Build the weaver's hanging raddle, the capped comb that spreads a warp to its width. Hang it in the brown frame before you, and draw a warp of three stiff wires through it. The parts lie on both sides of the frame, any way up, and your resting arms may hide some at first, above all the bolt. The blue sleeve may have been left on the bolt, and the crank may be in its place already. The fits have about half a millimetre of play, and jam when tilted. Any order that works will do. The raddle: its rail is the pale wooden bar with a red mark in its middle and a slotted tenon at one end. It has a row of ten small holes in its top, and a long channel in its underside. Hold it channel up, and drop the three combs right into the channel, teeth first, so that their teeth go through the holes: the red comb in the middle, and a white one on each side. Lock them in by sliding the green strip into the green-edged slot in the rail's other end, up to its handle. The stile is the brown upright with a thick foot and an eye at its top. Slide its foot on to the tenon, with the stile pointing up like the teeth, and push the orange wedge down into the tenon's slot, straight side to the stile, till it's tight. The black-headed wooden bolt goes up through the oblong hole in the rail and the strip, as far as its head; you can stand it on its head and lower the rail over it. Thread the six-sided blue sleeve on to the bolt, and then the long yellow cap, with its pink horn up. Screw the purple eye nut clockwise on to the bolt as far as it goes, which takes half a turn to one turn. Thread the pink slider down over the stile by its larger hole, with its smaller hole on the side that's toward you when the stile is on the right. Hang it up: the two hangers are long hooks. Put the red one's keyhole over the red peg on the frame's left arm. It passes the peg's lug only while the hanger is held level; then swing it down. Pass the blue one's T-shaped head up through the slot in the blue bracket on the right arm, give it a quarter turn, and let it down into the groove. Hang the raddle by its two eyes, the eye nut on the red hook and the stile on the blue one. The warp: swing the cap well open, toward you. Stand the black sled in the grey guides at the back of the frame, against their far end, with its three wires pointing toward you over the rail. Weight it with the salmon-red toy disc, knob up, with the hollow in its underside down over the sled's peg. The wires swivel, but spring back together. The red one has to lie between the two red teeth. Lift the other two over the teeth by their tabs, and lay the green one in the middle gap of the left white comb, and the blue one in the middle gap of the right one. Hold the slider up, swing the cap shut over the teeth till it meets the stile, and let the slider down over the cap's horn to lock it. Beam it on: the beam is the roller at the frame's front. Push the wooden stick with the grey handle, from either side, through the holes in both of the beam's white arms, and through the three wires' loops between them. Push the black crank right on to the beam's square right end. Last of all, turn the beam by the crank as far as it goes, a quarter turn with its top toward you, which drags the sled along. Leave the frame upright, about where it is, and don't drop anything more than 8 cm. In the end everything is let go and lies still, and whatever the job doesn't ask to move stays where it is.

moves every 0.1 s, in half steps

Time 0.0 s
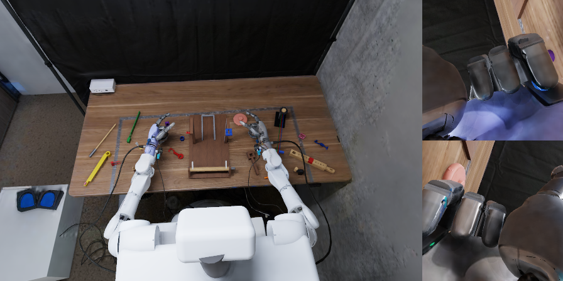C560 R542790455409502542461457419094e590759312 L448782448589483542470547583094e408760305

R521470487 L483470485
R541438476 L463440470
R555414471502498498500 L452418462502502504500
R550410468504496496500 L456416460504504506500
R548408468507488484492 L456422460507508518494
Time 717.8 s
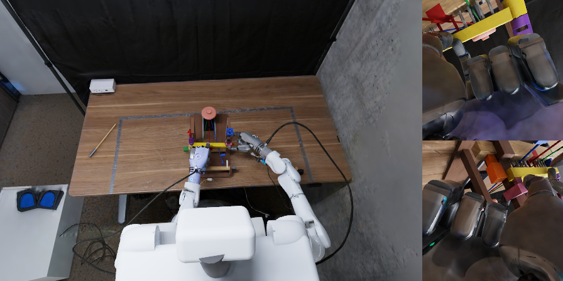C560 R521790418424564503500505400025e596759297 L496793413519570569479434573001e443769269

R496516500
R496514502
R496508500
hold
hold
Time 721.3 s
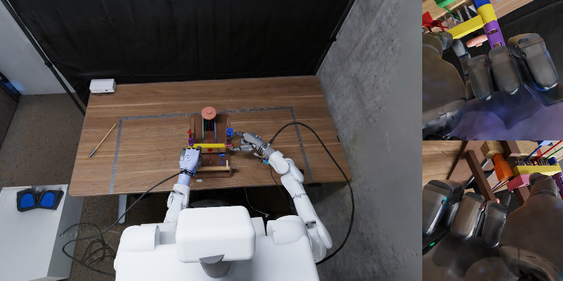C560 R525789418423564503500505400038e597758297 L484788404521578559478445581001e433765259

R522480499 L423496472486496499505
R516488499 L447496483492498502505
R508496498 L449494485494498502505
L439498479488498497500
L421498476486498499500
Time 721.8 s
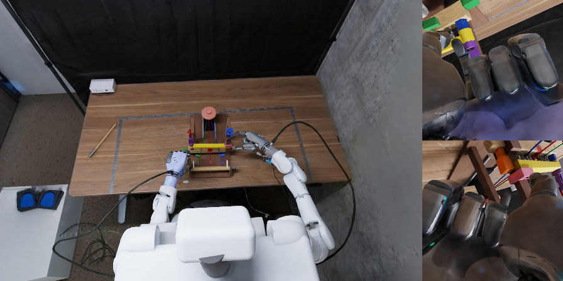C560 R527787418423564503500505400038e599757296 L470788398522584550477455586004e424761252

L445496487492498502500
L444496491494496502500
L437498485490498498500
L417498484488498499500
L440498491494498502500
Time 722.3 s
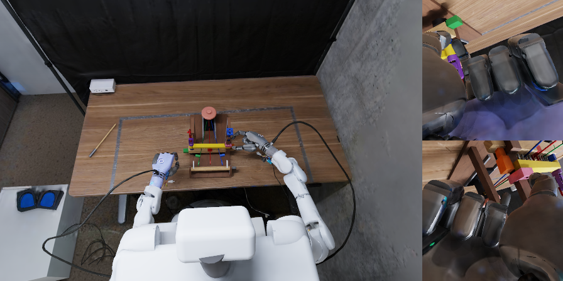C560 R527787417423564503500505400038e599757296 L456788394522588543476462589004e416756249

L440498495494496502507
L434500493490496498507
L416498494490496500500
L442498497494498502500
L440500501494496500500
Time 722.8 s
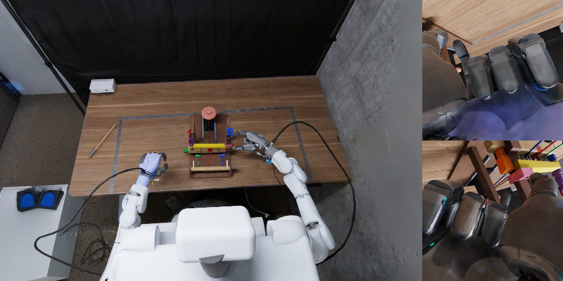C560 R527787417423564503500505400038e599757296 L443788392524590537474469592010e410753248

L432502501490496496500
L410504504490494500500
L438502503494496502500
L440502507496494500508
L433502513494494496508
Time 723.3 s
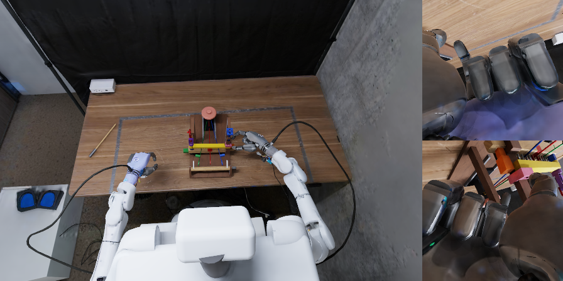C560 R527787417423564503500505400038e599757296 L428789392526591531471477593015e405751249

L413502516492492498500
L439500513496496500500
L441502515498494498505
L435504521496492496505
L417504524494490496500
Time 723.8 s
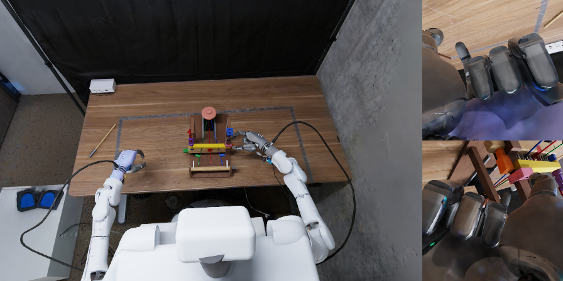C560 R527787417423564503500505400038e599757296 L413790396528592528466482592021e400750254

L445500517496494498500
L443504519498492498505
L439506525496492496505
L422508530496488496500
L447502521498492498500
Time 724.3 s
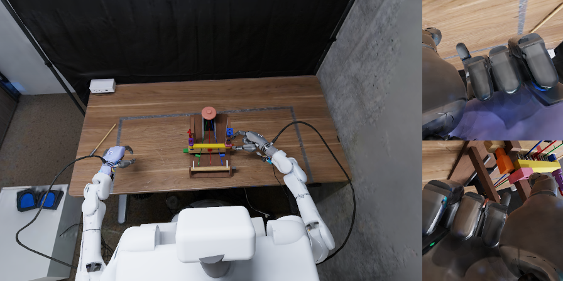C560 R527787417423564503500505400038e599757296 L399791401529592527459486590025e397750261

L449506520498490498500
L439508527496488498500
L426512532496486496500
L451508522498490496500
L453512520496488498505
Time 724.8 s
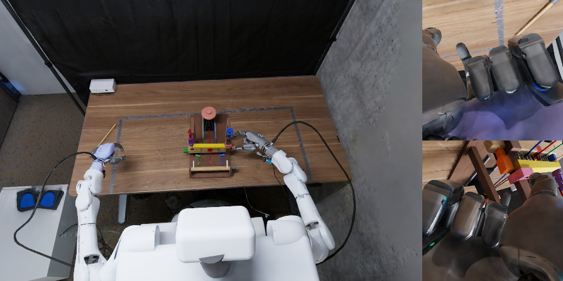C560 R527787417423564503500505400038e599757296 L386793407529592527451489587026e394750267

L443514525496486498505
L430514531496482498500
L455512520496488498500
L455514518496488498500
L441518521494484498500
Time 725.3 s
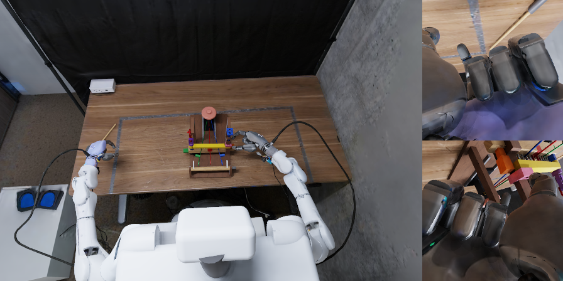C560 R527787417423564503500505400038e599757296 L373796413527592528441493581029e393751274

L429520525494478498500
L455512518496486500500
L457516514496486500500
L441520517494480500500
L429522519494476500500
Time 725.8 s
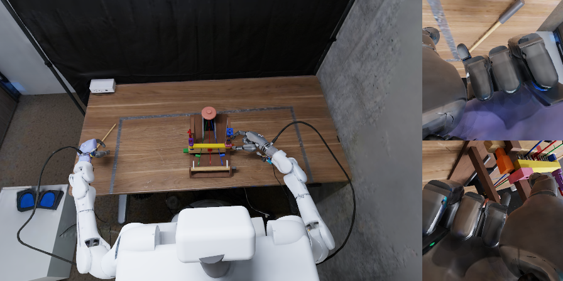C560 R527787417423564503500505400038e599757296 L360800417523593528430496572029e393751281

L455514512496484500500
L456516508494484500500
L443522509492478502500
L439522509494478502500
L464516508496486500500
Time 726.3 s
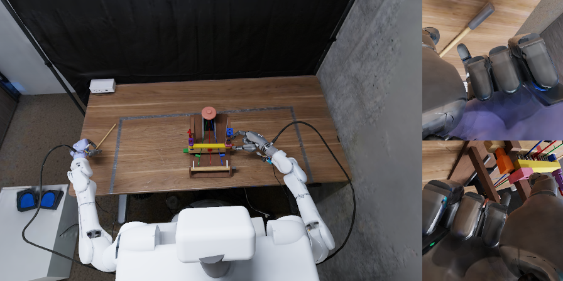C560 R527787417423564503500505400038e599757296 L346805419517595526419499558029e393752289

L468514504496486500500
L468512502496486500500
L472514501496488500500
L480514501496490500500
L484510501496492500500
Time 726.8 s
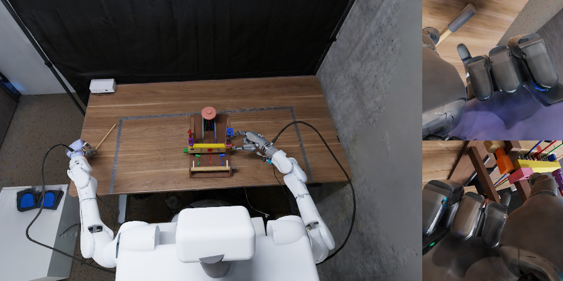C560 R527787417423564503500505400038e599757296 L339807420514596525413500550029e393751294

L486508501498494500500
L486508501498494500500
L486508499498494500500
L488508501498494500500
L488506499
